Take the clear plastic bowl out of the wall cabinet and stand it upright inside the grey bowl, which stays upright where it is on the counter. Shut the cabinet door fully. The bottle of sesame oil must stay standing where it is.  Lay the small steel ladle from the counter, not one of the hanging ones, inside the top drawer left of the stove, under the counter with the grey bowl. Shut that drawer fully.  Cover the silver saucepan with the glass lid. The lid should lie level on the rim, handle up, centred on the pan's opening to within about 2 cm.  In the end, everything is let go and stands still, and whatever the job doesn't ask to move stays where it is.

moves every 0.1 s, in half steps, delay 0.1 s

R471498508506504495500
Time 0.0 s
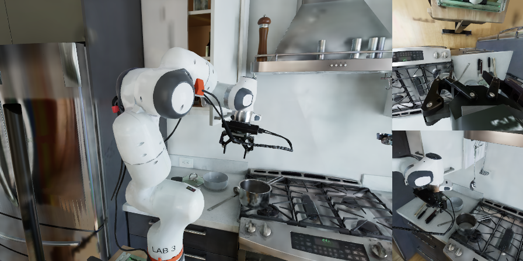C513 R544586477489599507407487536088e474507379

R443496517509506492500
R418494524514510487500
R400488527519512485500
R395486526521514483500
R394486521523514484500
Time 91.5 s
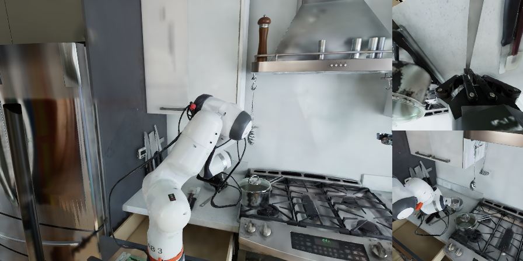C513 R529662536515595527414499550013e522529430

R416472446501438496490
R416472446503440497490
R415472448503440497490
R415474448503440497490
R416474451503440497490
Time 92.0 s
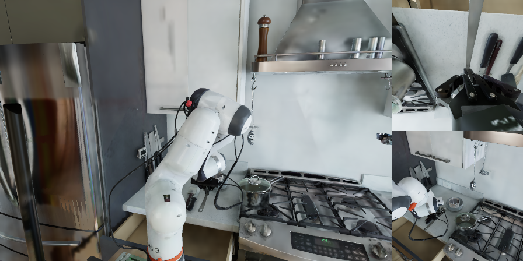C513 R512659528505595530401500517013e520524424

R416476451502442499490
R416478453502444499490
R439482466504458499490
R439486468504458499490
R434490468504456499490
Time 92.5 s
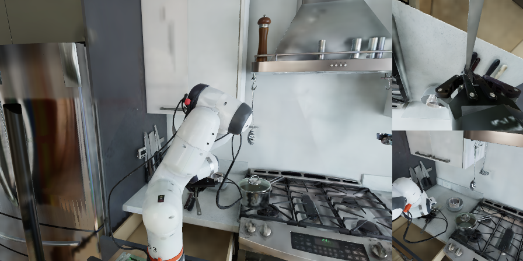C513 R499658520497596528400499490012e519522419

R442490477504462499490
R434494477504462499490
R426496474504460499490
R431498478506462500490
R426500476506460500490
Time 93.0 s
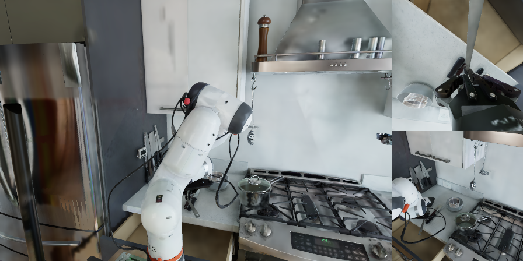C513 R486659513492596525405500469012e518521418

R423504478506458500490
R423506480506458500490
R414508481506458502490
R407510482506456502490
R407510483506458502490
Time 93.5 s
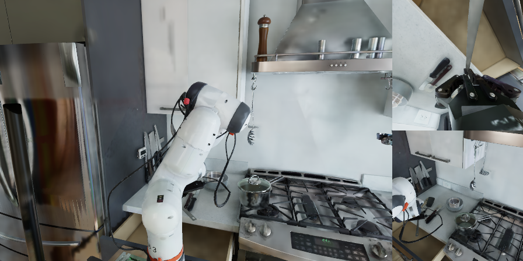C513 R471662506487597521415501447012e517521421

R406514481506458502490
R408516480504456501490
R412518481503458503490
R412520481501458502490
R412522479502456501490
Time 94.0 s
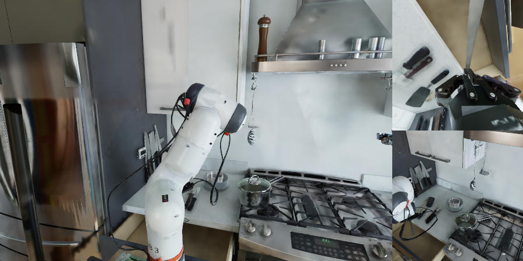C513 R456665500484597518428501431012e516523427

R415524477502458501490
R412524479502456501490
R411526478502456501490
R413524483502458501490
R418538489502460501490
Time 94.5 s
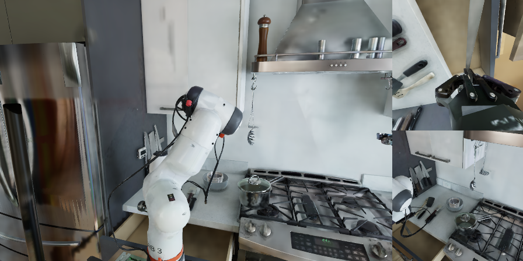C513 R440669492481598512446500416012e514527435

R423550492502462501490
R434554498501468502490
R453570505501478502490
R471586514501488504490
R482586518503494505490
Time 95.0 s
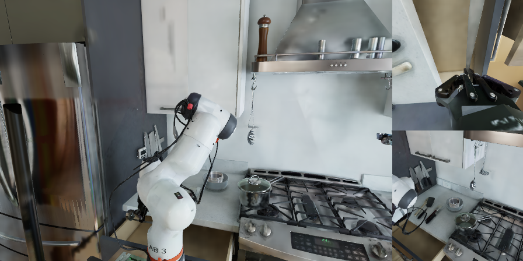C513 R431680489481598508462500408012e513536447

R485594516503498505490
R483600516
R483594516
R481598515
R481602515
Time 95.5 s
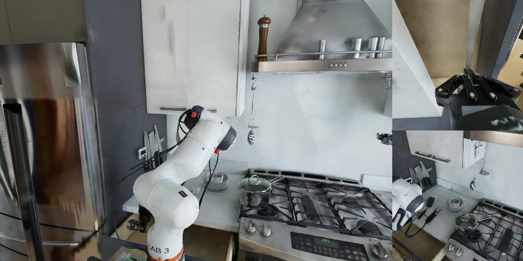C513 R431694489481598508462500408013e515548455

R482594513
R480594511
R481588509
R483580510
R485566508
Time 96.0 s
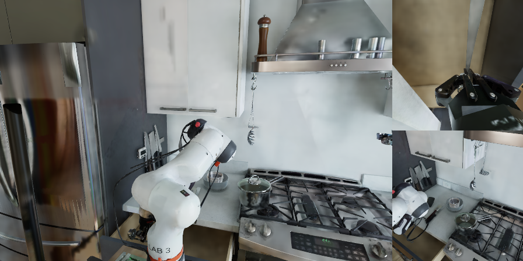C513 R431708490480598508461500408013e517562461

R487556509
R488548507
R490542505
R490538505
R491534504
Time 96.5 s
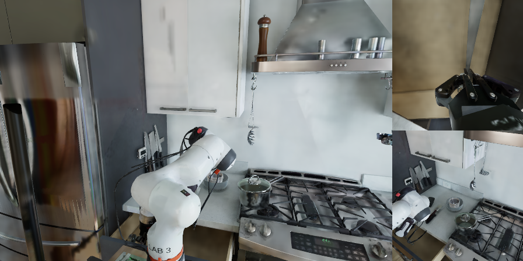C513 R430715490479598508461499408013e518570464

R491534504
R491532502
R493530502
R493524502
R493520502
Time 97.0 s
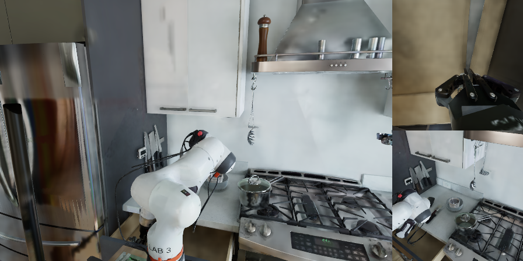C513 R430719490479598508461499408012e518574464

R493516502502496501522
R493514502502496501522
R494512500502496501522
R494512500502496501512
R494510498
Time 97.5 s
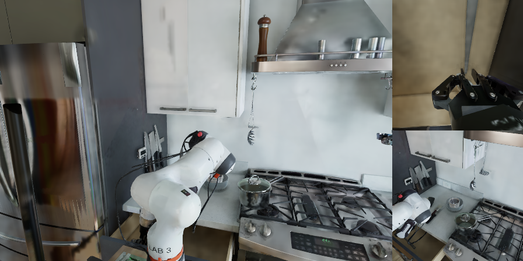C513 R430720491480598508462500408035e517575465

R494508500
R496504501
hold
hold
hold
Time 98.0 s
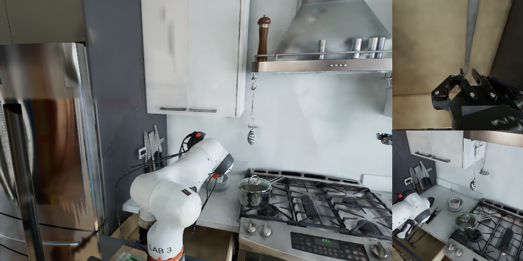C513 R429721491479597508463500407034e516575466

hold
hold
hold
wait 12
R501454498499500496500
R501408498496498491500
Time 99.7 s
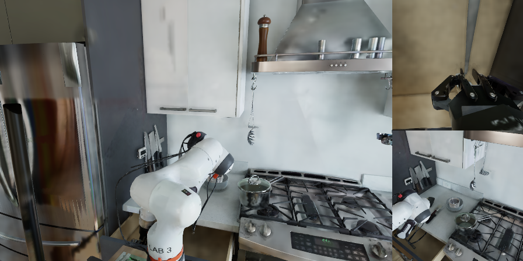C513 R429721491479597508462500407034e515572465

R501366496495498488494
R507340496494496484494
R514332487495498480493
R517334478494502477500
R506370456492514477493
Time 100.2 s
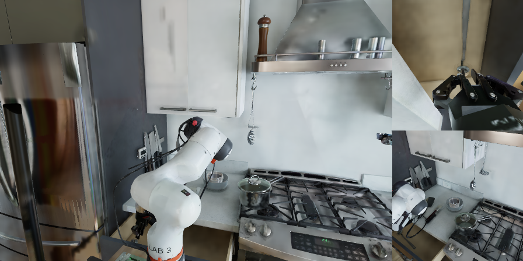C513 R424696493481598506459497409025e511555461

R495406438490526476495
R484448425489536480492
R470472423489544482500
R463486427490548485493
R455490433489550487500
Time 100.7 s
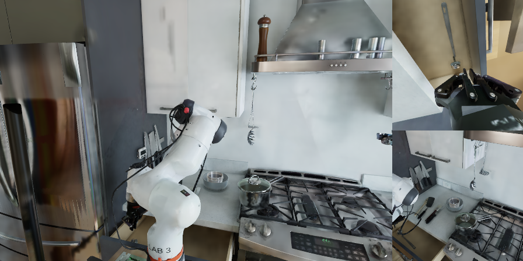C513 R419684482487599503440495420016e504539455

R451490438491552487492
R451488440491552487500
R452488442492552485493
R452488442492550485500
R454496443492550485493
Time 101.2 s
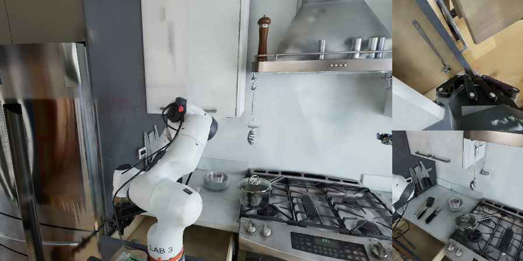C513 R407682470490599499418491444004e495537457

R455502445492550485500
R471534456492546485500
R482562470492542485500
R492586483492538485500
R493602490491534487500
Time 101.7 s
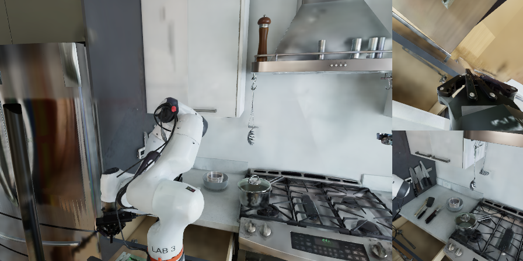C513 R402688462495600496404494472001e486540461

R492582493492522491500
R490558497493512494500
R493534510499506496500
R500520523504504495500
R504514530506502493500
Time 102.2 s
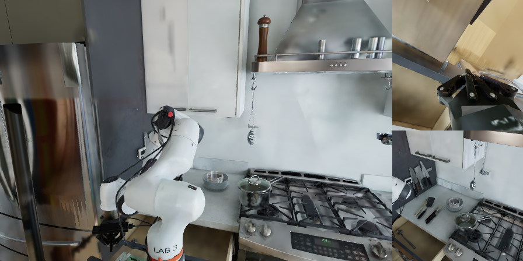C513 R402696462495600494402494480001e484546466

R507512533506500493500
R508512536506500493500
R512510537506500493500
R514512544510500493500
R517512549513500491500
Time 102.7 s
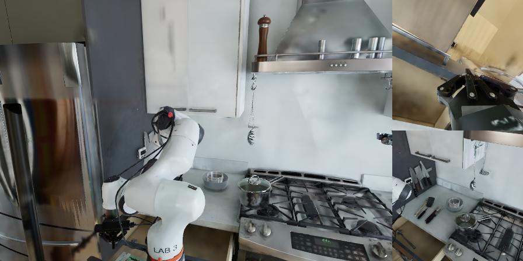C513 R402696467495600497402495481001e484547466

R524516567522504490500
R529520587529506487500
R535524610540510484500
R539526626549512481500
R533520609540510483500
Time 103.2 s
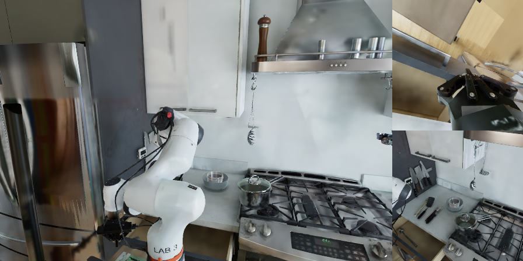C513 R406699477498599513401500485001e482547467

R531516615545510482500
R531514617547510482500
R525510595540508484500
R525512601542510485500
R526514605546510486500
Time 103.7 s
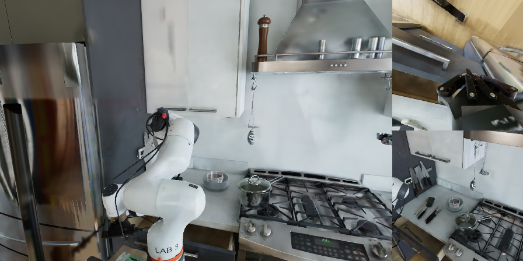C513 R410702490505595532401508491001e478548467

R521512587537508488500
R523516594539510486500
R525520601543512488500
R519520585537510488500
R521524592539510486500
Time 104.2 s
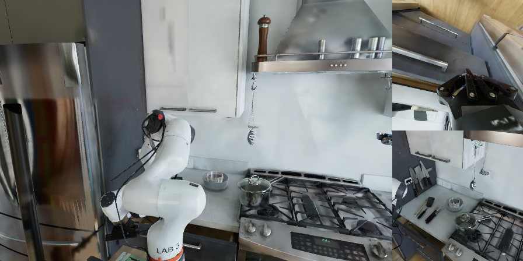C513 R414703503511584552401514499001e473550468

R523524594541510487500
R518522582534510489500
R516520580532508490500
R516518573526508491500
R515516569524506490500
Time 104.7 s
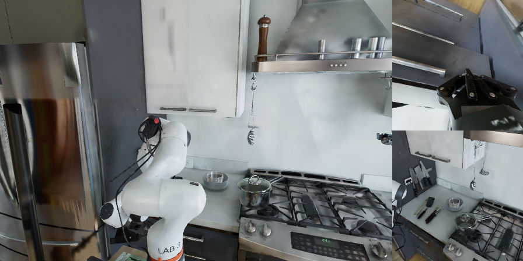C513 R417705515517573566402517506001e469556471

R514514560521506492500
R512514553519504493500
R509512546515504492500
R507512540512504493500
R506510537510504493500
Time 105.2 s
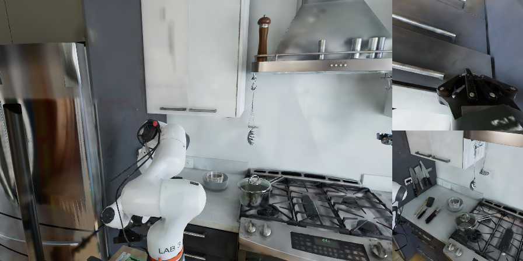C513 R419706522519568571402517510001e468559472

R506508535510502493500
R506508535510502493500
R507508533510502493500
R506508529510502493500
R503508524509502492500
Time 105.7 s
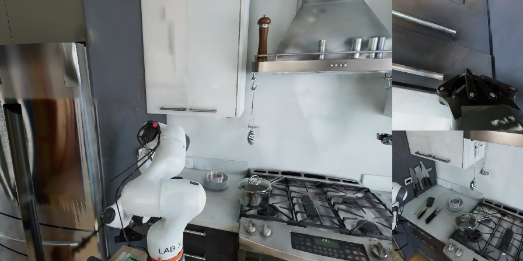C513 R420707525520566572402518511001e468561472

R503508520508502494500
R503506518508502494500
R503506518508502494500
R504504516508502494500
R504504516506500493500
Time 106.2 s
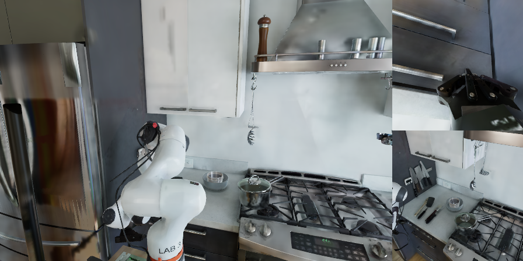C513 R420707526521565573402518511001e467561472

R504504516506500495500
R504500516
R506498516
R506498516
R506496514
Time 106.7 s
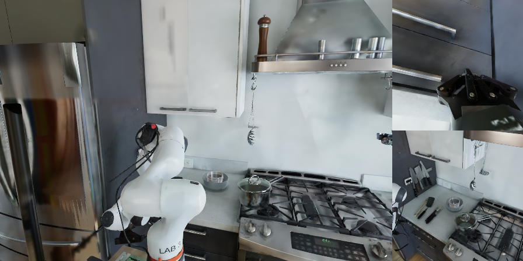C513 R420708526521564574403519511001e465562473

R506496514
R498478487
R491460458
R486440432502502499529
R484424404500500500529
R488412384496500499540
R499404375494500498540
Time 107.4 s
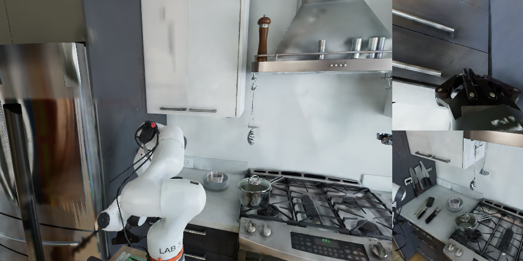C513 R416701518521562575402519512026e464558471

R508422400497500497540
R517442428497500497540
R521464450497502497531
R520478460495502496522
R517486463495502496514
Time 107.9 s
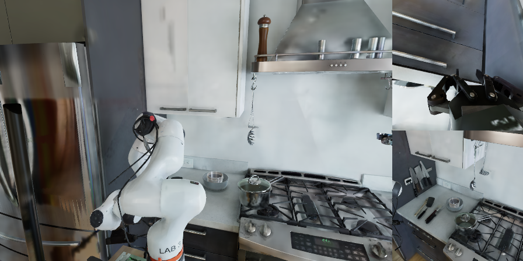C513 R416694511521562576402519512068e463550467

R514488465494502498505
R511488470
R506488479
R503490490
R503496497
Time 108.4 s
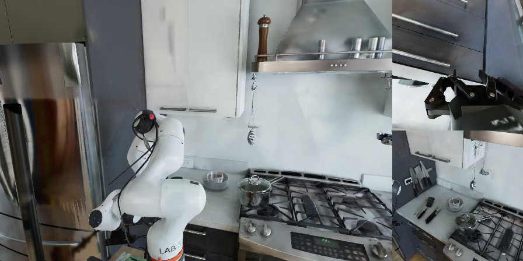C513 R417692507522563575403520512071e463548466

hold
R499506502
R498506501
R496506501
R494508500
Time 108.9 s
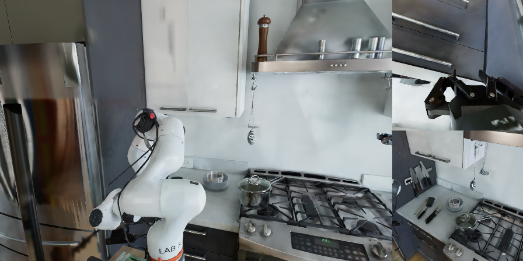C513 R418692507522563575403520512071e464547466

R494508500
R494508500
R494508500
R496508501
R496508501
R498506501
R497504503
R497502503
hold
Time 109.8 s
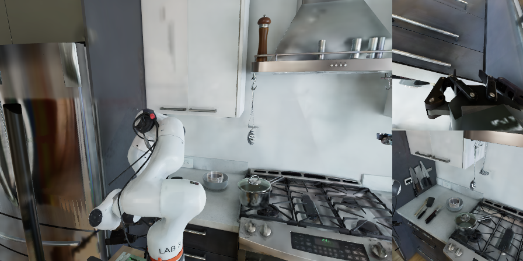C513 R417692507522563574403519512071e464548466

hold
hold
hold
hold
hold
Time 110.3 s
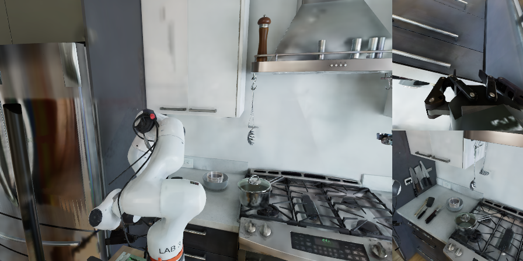C513 R417692507522563574403519513071e464548466

hold
hold
hold
hold
hold
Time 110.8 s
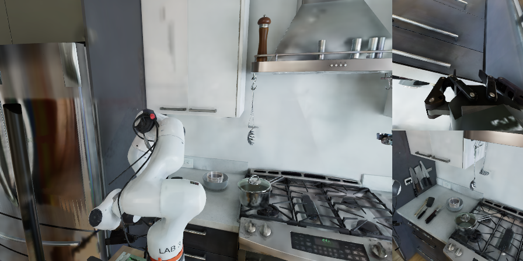C513 R417692507522563574403519512071e464548466

hold
hold
hold
hold
hold
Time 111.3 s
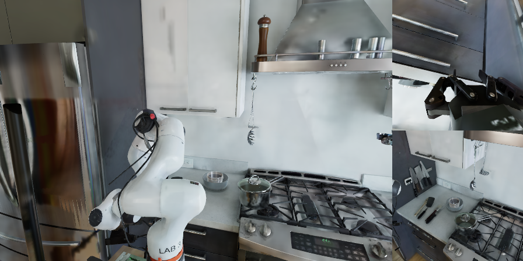C513 R417692507522563574403520512071e464548466

done
